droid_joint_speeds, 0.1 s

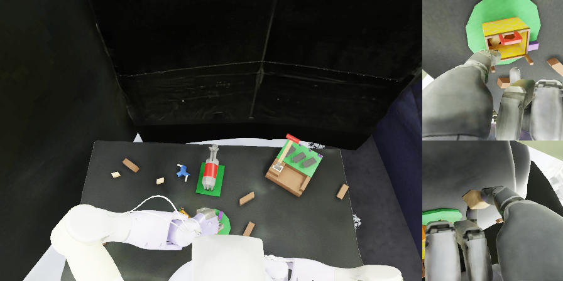R joints 50 -66 -17 126 -120 -16 -24, 202 -41 36, -14 49 -86, -94 -34 -4, 15, tips -37 -92 191, -36 -114 192, -18 -81 94, 4 -77 91, 19 -89 78. L joints 110 -34 -48 120 -126 1 -16, 332 27 107, 29 2 -96, 38 -92 10, 26, tips -42 84 194, -40 117 193, -19 77 97, 5 76 97, 19 85 80. Camera 75 38 1285, 47 -2 -88, -2 -100 1

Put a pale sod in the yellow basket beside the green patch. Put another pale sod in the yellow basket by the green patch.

[0.00, 0.00, 0.00, 0.00, 0.00, 0.00, 0.00, 1.00, 0.000, 0.000, 0.000, 0.000, 0.000, 0.000, 0.000, 0.000, 0.000, 0.000, 0.000, 0.000, 0.000, 0.000, 0.000, 0.16, -0.08, 0.04, 0.12, 0.09, 0.07, 0.08, 0.71, 0.000, 0.000, 0.000, 0.000, 0.000, 0.000, 0.000, 0.000, 0.000, 0.000, 0.000, 0.000, 0.000, 0.000, 0.000]
